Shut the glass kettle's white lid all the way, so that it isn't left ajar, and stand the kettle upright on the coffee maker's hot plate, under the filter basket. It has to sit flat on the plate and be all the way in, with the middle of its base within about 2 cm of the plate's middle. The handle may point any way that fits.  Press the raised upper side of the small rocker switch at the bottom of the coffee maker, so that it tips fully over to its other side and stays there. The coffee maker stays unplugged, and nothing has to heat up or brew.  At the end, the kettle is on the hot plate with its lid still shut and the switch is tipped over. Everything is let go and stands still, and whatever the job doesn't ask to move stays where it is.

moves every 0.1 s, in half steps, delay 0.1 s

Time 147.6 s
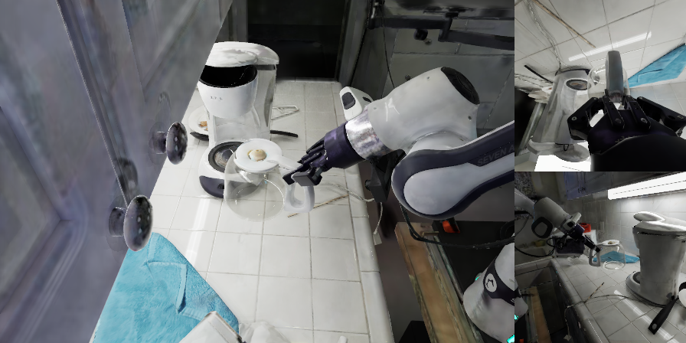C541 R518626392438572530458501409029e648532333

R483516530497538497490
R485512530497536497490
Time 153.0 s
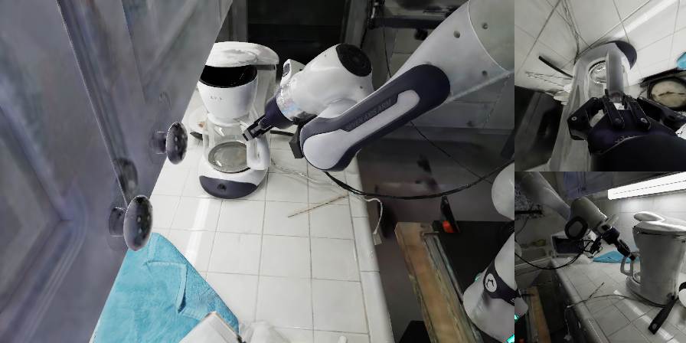C541 R498630434449574544435500424029e609532348

R503504497499500499529
R503504497499500499529
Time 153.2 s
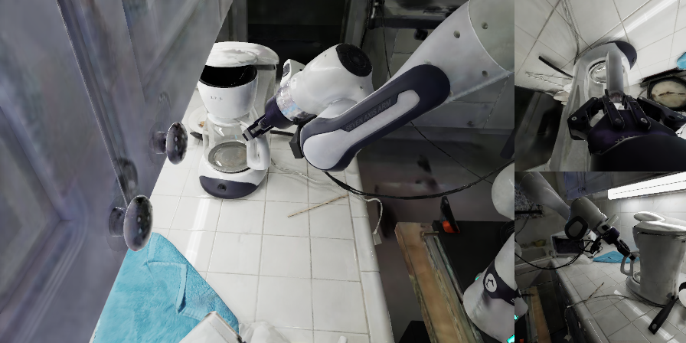C541 R498630434449574544435500424029e609532348

R503504497499500499529
R503502500500500500520
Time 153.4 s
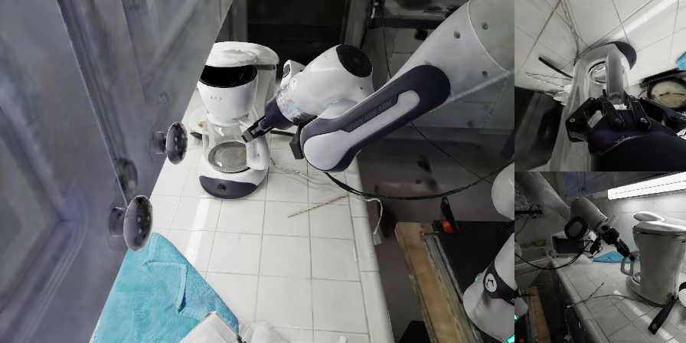C541 R498631434449574544435500424043e609532348

R500498503500500500510
R499496504
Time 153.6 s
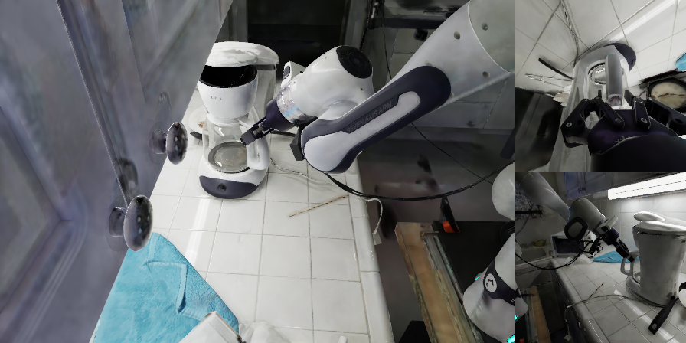C541 R498631434449574544435500424058e609532348

R499496504
R499496504
R499496504
R499496504
R499496504
R499496504
R512480492
R514476491
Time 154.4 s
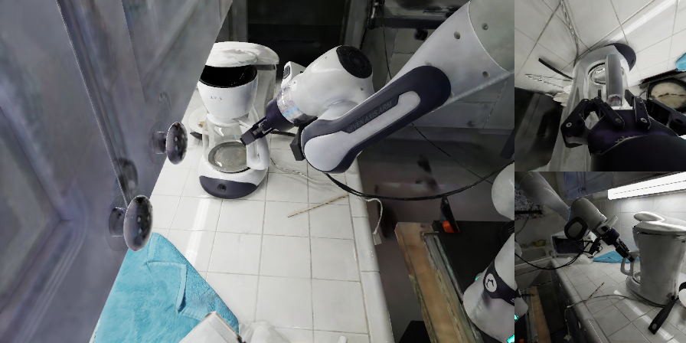C541 R498631434449574544435500424058e609532348

R529464475
R548452454
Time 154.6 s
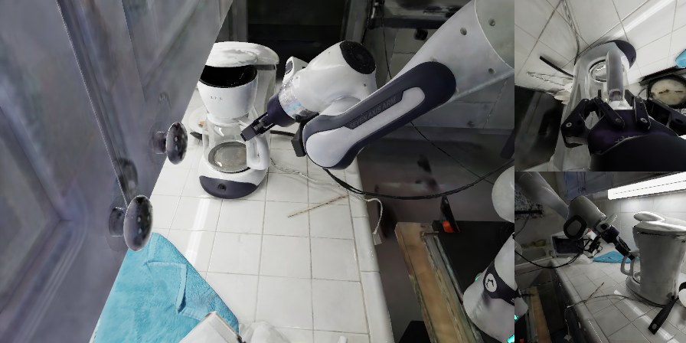C541 R499628434448573544434499424058e611531348

R549458453
R563434438
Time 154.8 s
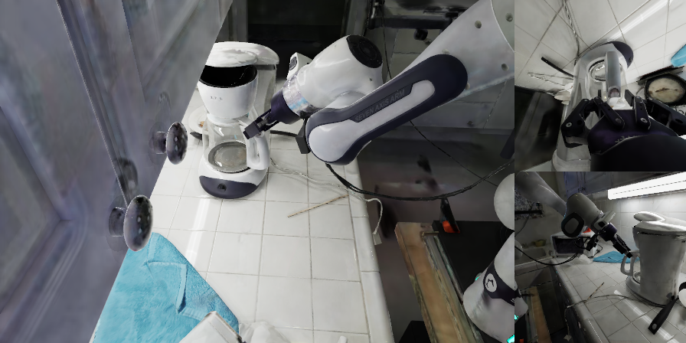C541 R501625432448574543435498424058e615531345

R543460425504508496460
R525484411504514496460
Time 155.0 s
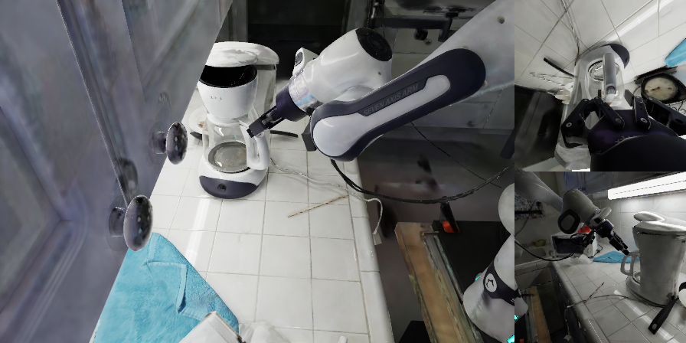C541 R503621428447574542435497424056e618531340

R511510412505516494460
R497538421503520494460
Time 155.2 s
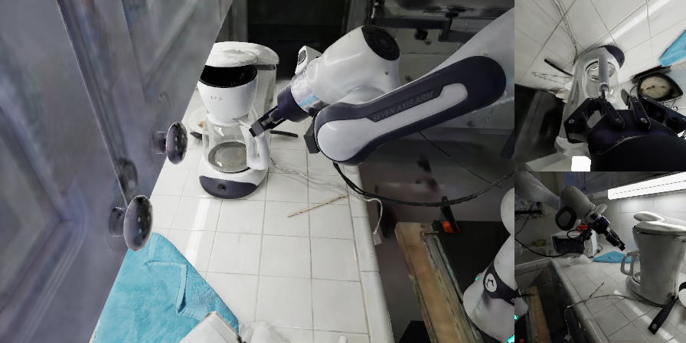C541 R502619422448574543434497425038e620532333

R489554438503522494467
R480564451503524494477
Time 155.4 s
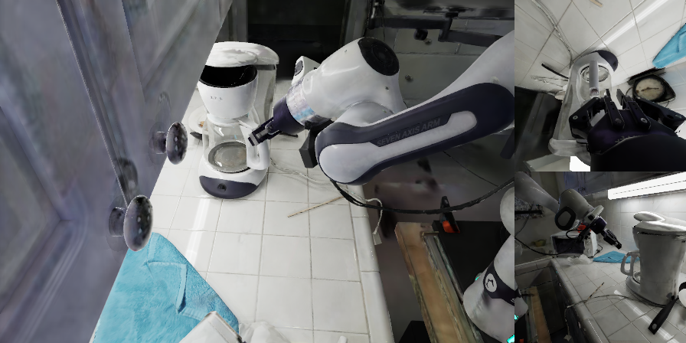C541 R500621414449574545432497427017e619534326

R485552469503520494488
R474552475501524493500
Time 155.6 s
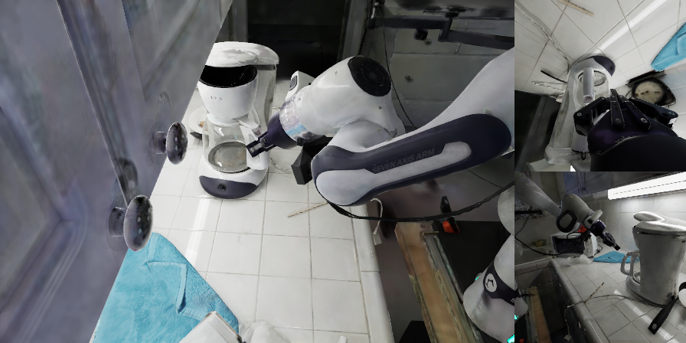C541 R499625410452574547428498430001e616537322

R464554480497528492500
R454560479495532490500
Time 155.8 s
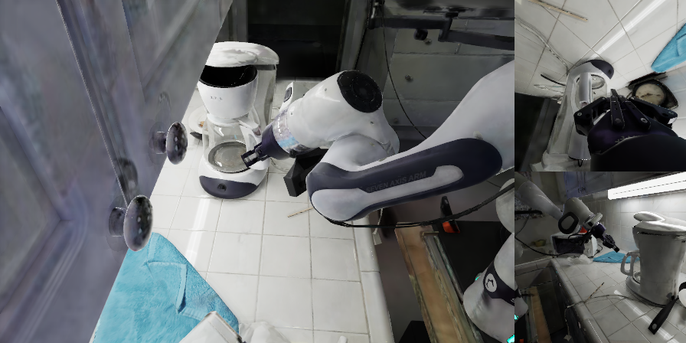C541 R497629407455575549425498433000e612539318

R449566496490540488500
R447570510487546485500
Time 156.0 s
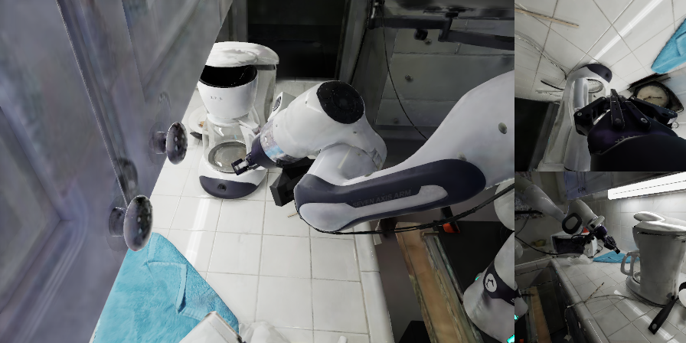C541 R493633405459577550421498439000e607543315

R449568532482550484500
R451564544480552484500
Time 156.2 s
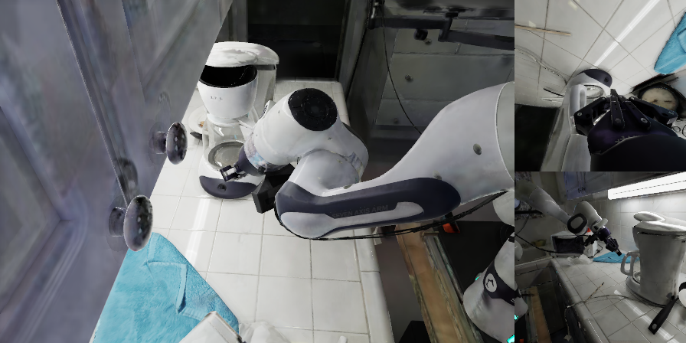C541 R490638405467580550415498447000e601547313

R465548538485538489500
R467542535484534491500
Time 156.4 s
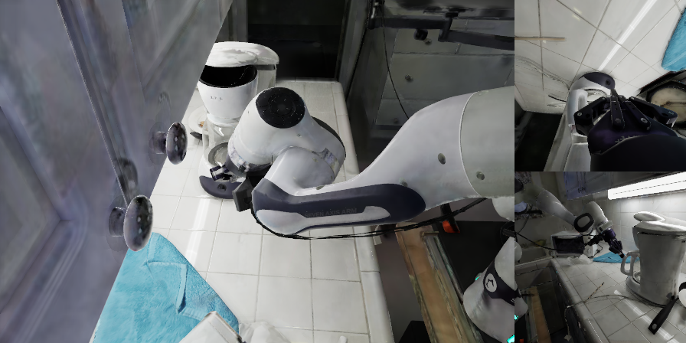C541 R487641408476583549409498458000e594551314

R471542528484532491500
R473542524483530492500
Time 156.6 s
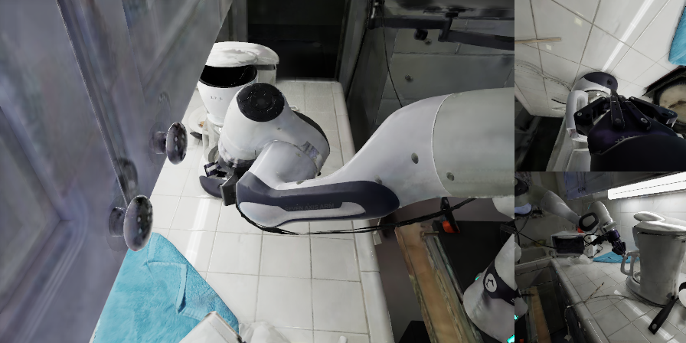C541 R485643410481586548406499465000e589553315

R474536519487524493500
R477534516488520495500
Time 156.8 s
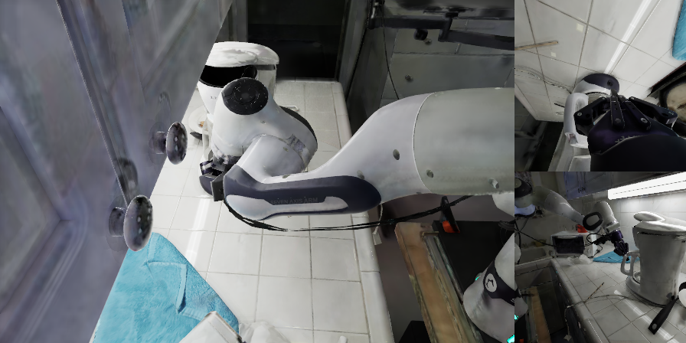C541 R483645412485588546404499471000e586555317

R481532512488518495500
R481532509490518496500
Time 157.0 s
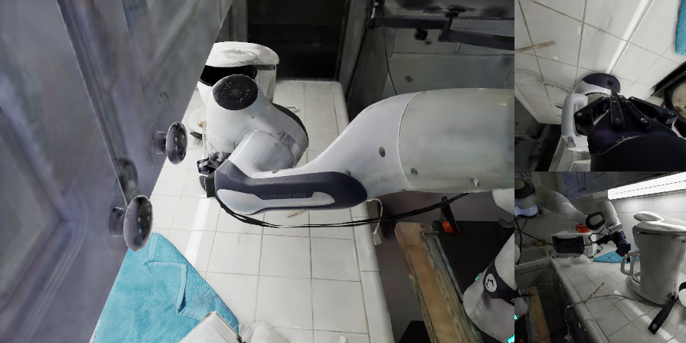C541 R482646414488589544403499476000e583557319

R482530511490516496500
R482530511490516496500
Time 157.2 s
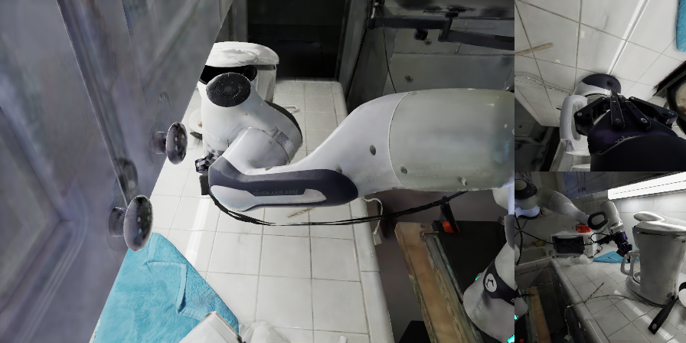C541 R481647415490590543402499479000e581558320

R483532509490516496500
R485530508491514495500
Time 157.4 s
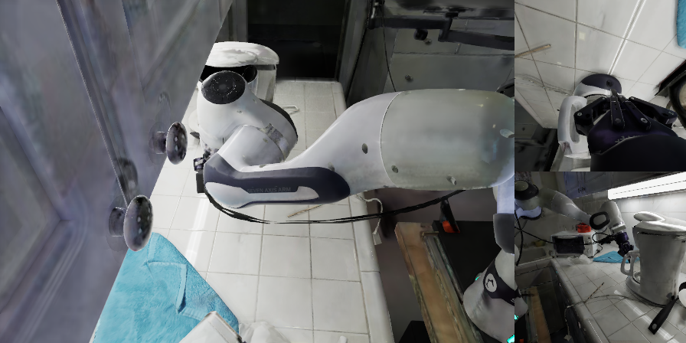C541 R481648416491591541402499482000e579559322

R487526505493510496500
R490522499496506496500
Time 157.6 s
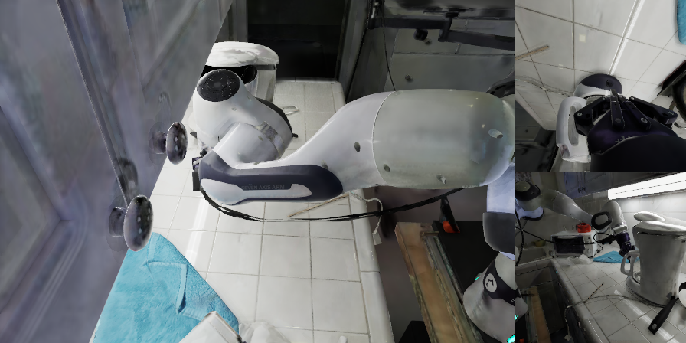C541 R480649417493591540401499485000e578560323

R493520496497504497500
R494520495496504499500
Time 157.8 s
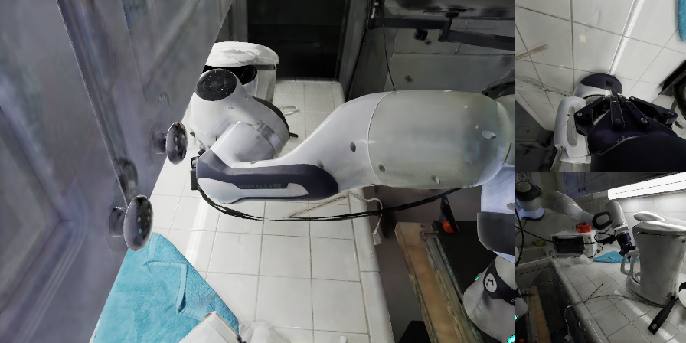C541 R479649417493591540401499486000e577560323

R494520495496504499500
R496516499
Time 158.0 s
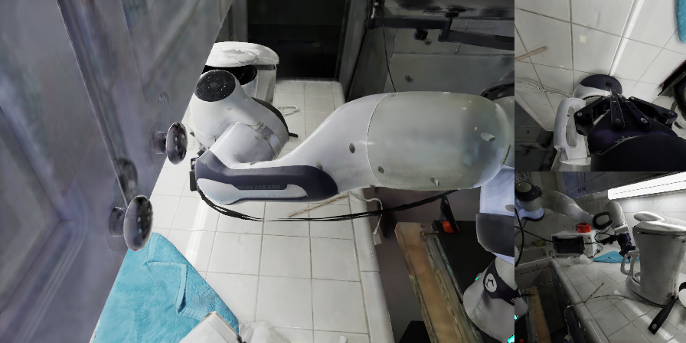C541 R479650416494592540401499486000e577561323

R496510502
R499504501
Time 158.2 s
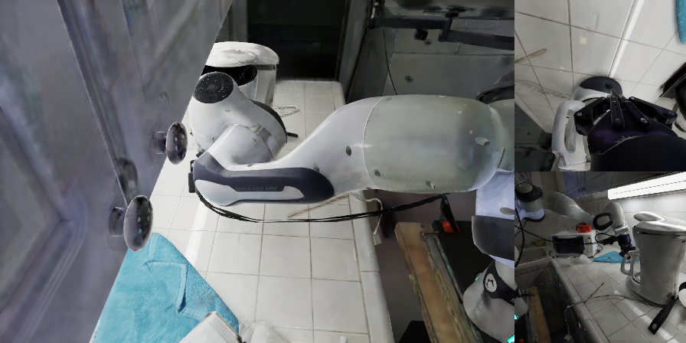C541 R479651416494592539401499487000e576562323

hold
hold
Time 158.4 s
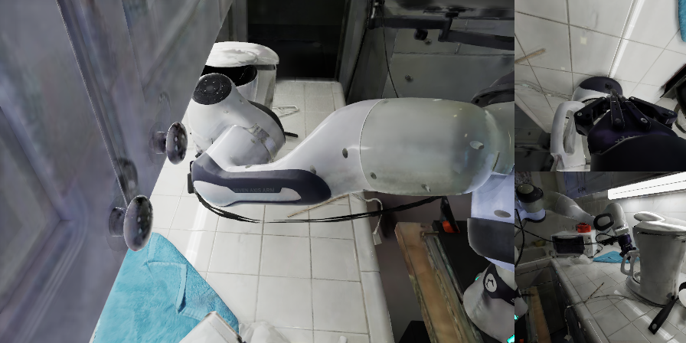C541 R479652416495592539401500487000e575562323

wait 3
R503504503
R504508504
R503512506
R504518507
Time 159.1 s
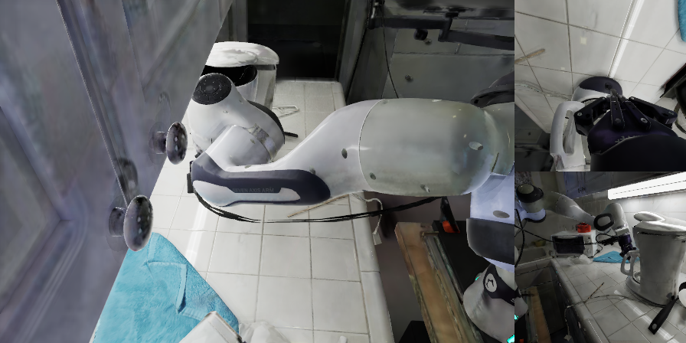C541 R479652417495592539401500488000e575563323

R505522510
R505520510
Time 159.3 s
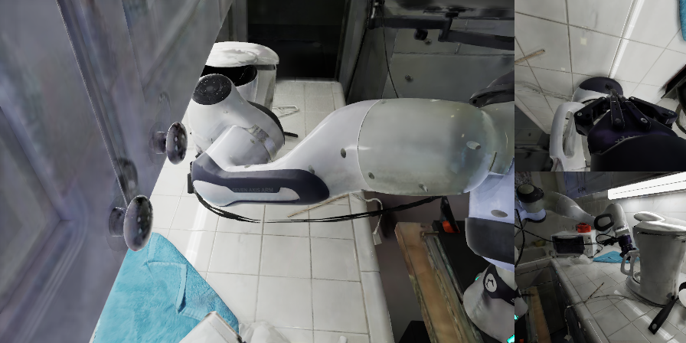C541 R479653417495592538401500488000e575563324

R503520511
R502520513
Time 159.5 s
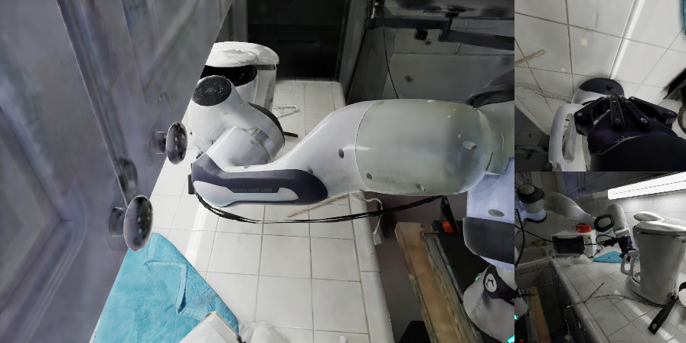C541 R479654417496593538401500489000e574563324

R500520514
R498520514503494500500
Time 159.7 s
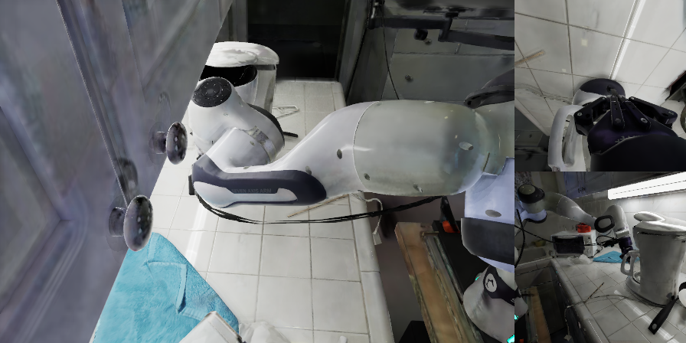C541 R480655417496593537401500489000e574563324

R495518517504494501500
R492518517504494501500
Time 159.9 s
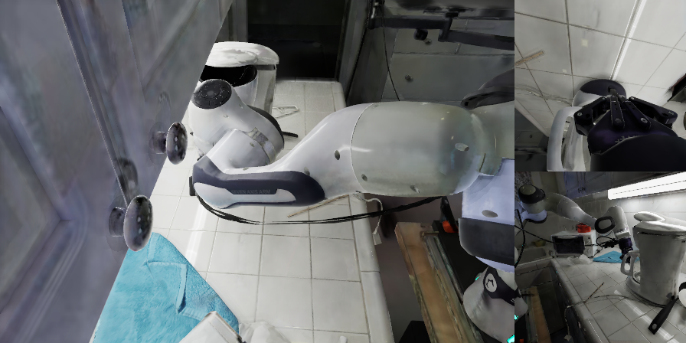C541 R480657418497593537401501490000e574564325

R491516519503494503500
R488516519503494503500
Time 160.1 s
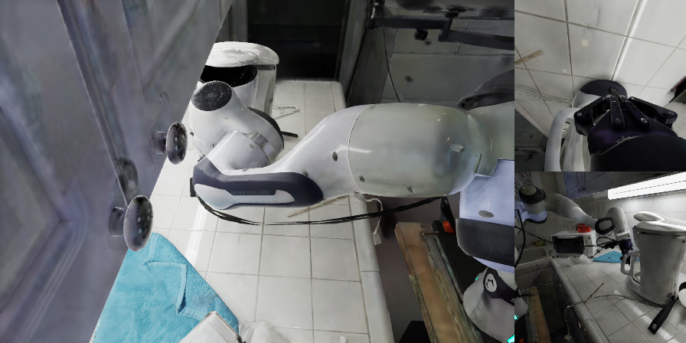C541 R480658418497593537401501490000e573564325

R487516520503494503500
R487516520504494501500
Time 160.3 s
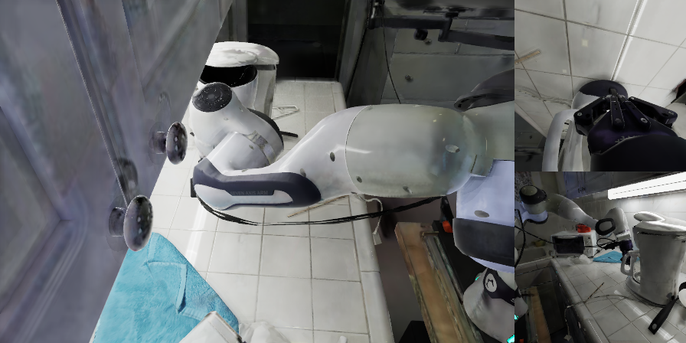C541 R480659419497593537401501490000e572565325

R484516520504492501500
R484518520504492501500
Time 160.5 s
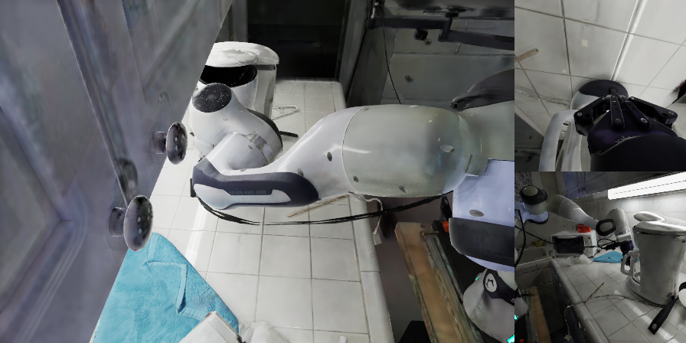C541 R480660420497593537401501490000e572565326

R485522522504494501500
R487524523504494501500
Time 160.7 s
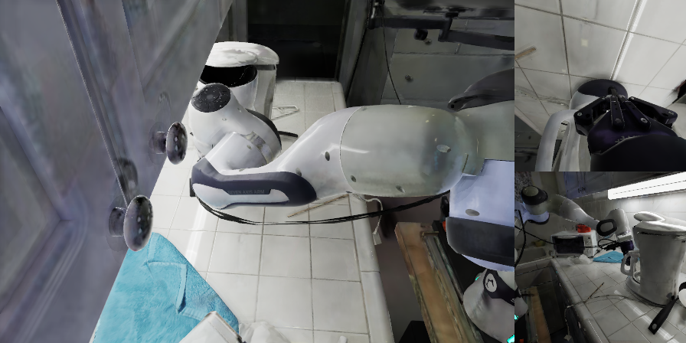C541 R479660420496593537401500489000e571565327

R488528524504494501500
R500500500500500500500
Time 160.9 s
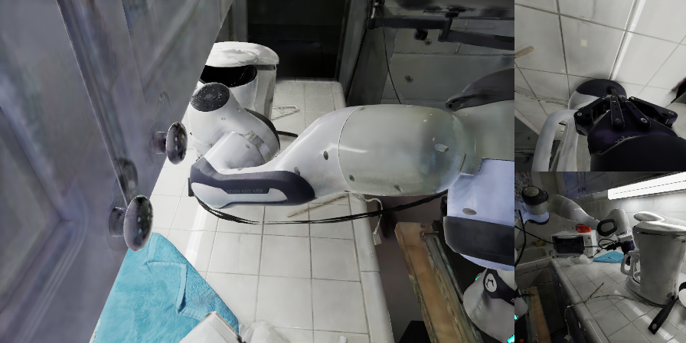C541 R478660421496593536401500489000e571566327

R500500500
hold
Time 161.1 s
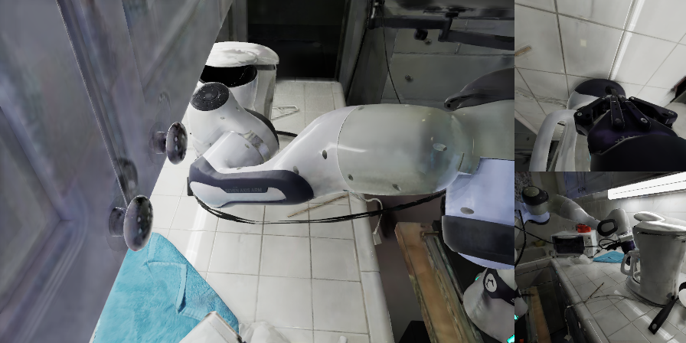C541 R478660421496593536401500489000e571566327

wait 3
R501474487500500500540
R502448474500500500540
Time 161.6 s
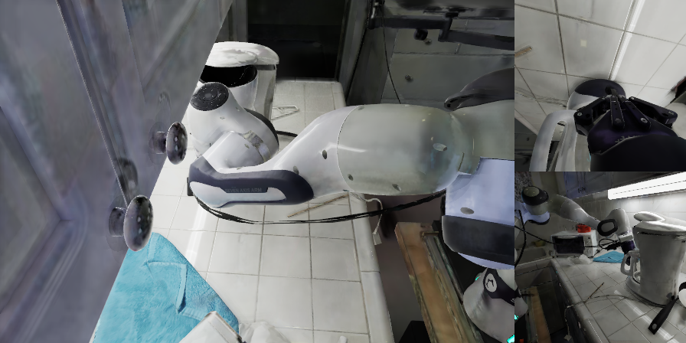C541 R478660420496593536401500489002e571566327

R500432453500500500540
R499426434501500501540
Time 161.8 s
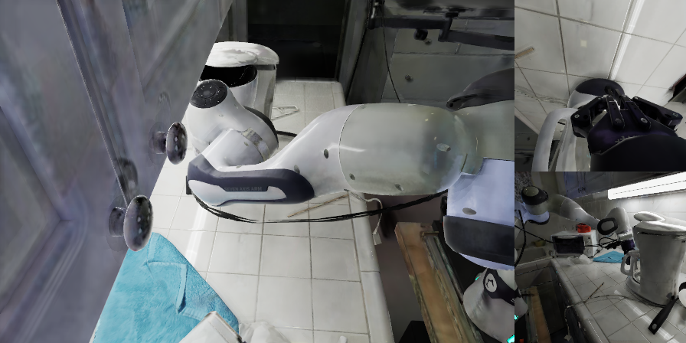C541 R477657419496593536401500489019e572565326

R502446442500500500540
R507466463501498499540
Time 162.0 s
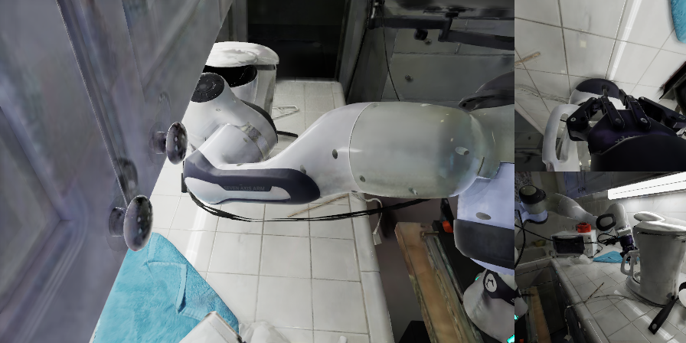C541 R476652415495593536401499489038e573564324

R515484487500500497540
R517492502500500497535
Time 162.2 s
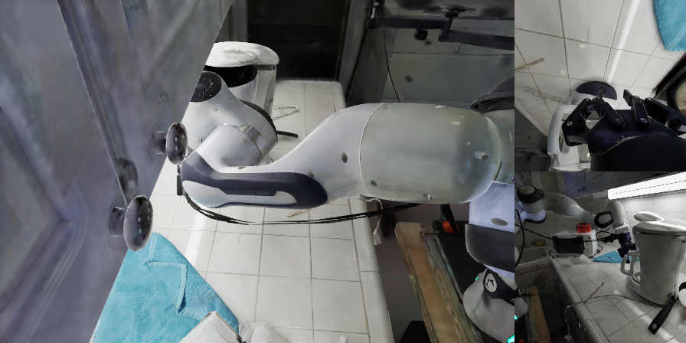C541 R475650411495593536401499489058e575564322

R519492506500500497525
R516492507501500499516
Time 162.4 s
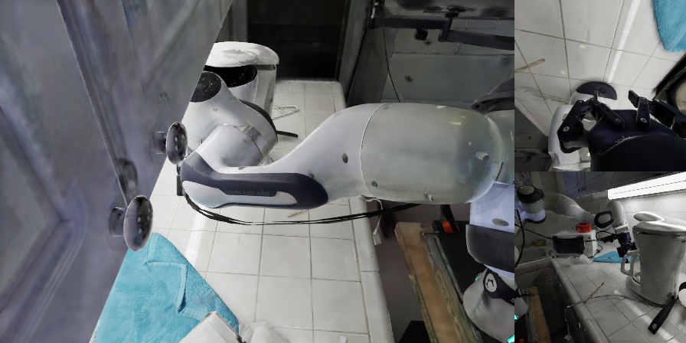C541 R475650411495593536401499489078e575564322

R514494502500500500506
R510496498
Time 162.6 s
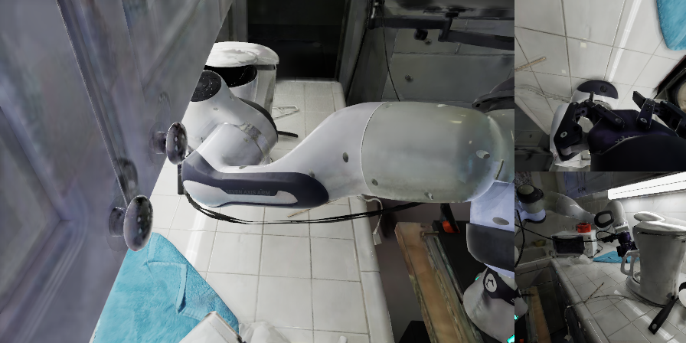C541 R476650412496593537401500489089e575563322

R507498496
R503500494
